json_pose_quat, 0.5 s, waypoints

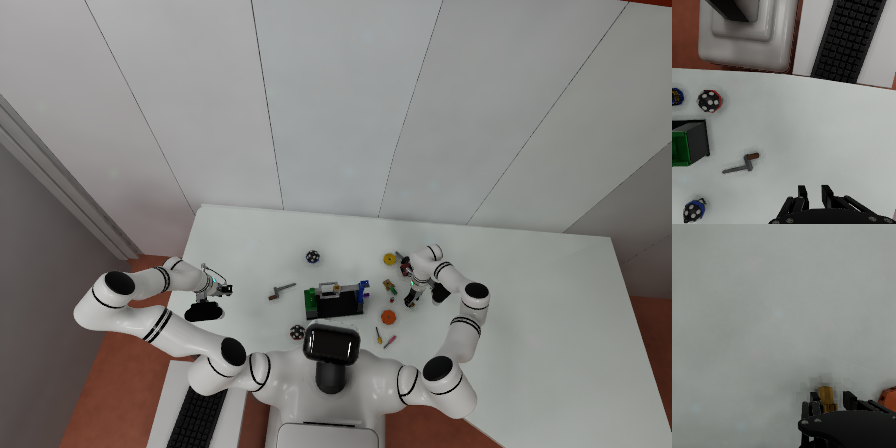R 361 -268 40, -6 -5 -100, -72 69 1, 32. L 268 361 216, 22 -7 -97, -16 98 -10, 20. Camera -161 6 1423, 51 2 -86, 8 -100 3
{"right": {"position": [0.361, -0.268, 0.040], "rotation": [0.039, 0.391, -0.920, 0.011], "gripper": 0.032}, "left": {"position": [0.268, 0.361, 0.216], "rotation": [0.105, -0.083, 0.990, -0.042], "gripper": 0.020}}

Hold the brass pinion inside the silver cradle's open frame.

{"right": {"position": [0.359, -0.270, 0.016], "rotation": [0.038, 0.392, -0.919, 0.012], "gripper": 0.033}, "left": {"rotation": [0.106, -0.082, 0.990, -0.043], "gripper": 0.019}}
